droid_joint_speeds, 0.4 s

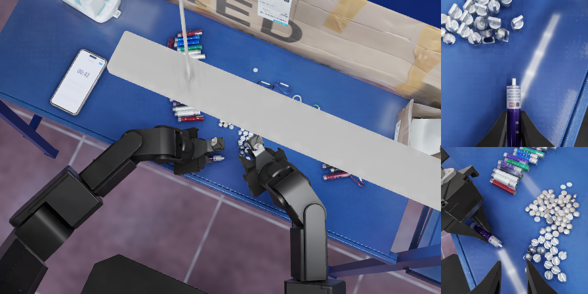R joints -33 20 31 -79 -44 36 56, 502 -55 104, 32 68 -66, 88 -48 -7, 22. L joints 30 -11 -30 71 28 -41 -61, 482 31 17, 24 -51 -82, -90 -44 1, 12. Camera 207 -108 1387, 22 9 -97, 40 -92 1

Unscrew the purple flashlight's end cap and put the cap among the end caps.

[-0.02, 0.03, -0.03, 0.21, -0.01, 0.61, -0.65, 0.77, 0.25, -0.11, -0.03, -0.15, 0.43, -0.58, -0.04, 1.00]
